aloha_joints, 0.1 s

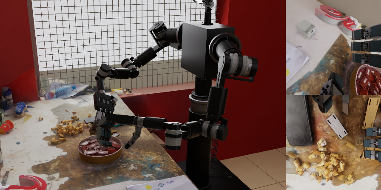R joints 144 -65 -118 -51 -92 -68 87, 544 -135 39, 30 -40 -87, -69 -72 9, 114, tips -113 -40 144, -160 -170 125, -136 -196 130, -109 -214 123. L joints -96 -69 -141 89 -83 -83 -76, 580 375 150, 25 32 -92, 96 -21 19, 58, tips -112 60 135, -120 128 137, -94 145 136, -70 163 128. Camera 938 1678 887, -32 -88 -34, -94 34 0
[-1.681, -1.208, -2.469, 1.553, -1.450, -1.448, -1.324, 0.51, -0.112, 0.060, 0.135, -0.120, 0.128, 0.137, -0.094, 0.145, 0.136, -0.070, 0.163, 0.128, 2.520, -1.134, -2.062, -0.893, -1.605, -1.185, 1.514, 1.00, -0.113, -0.040, 0.144, -0.160, -0.170, 0.125, -0.136, -0.196, 0.130, -0.109, -0.214, 0.123]

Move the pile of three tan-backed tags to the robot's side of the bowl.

[-1.681, -1.208, -2.469, 1.553, -1.450, -1.448, -1.324, 0.50, -0.112, 0.061, 0.134, -0.120, 0.128, 0.137, -0.094, 0.145, 0.136, -0.070, 0.163, 0.128, 2.468, -1.115, -2.050, -0.986, -1.624, -1.170, 1.565, 1.00, -0.113, -0.040, 0.144, -0.159, -0.170, 0.125, -0.136, -0.196, 0.130, -0.109, -0.214, 0.123]
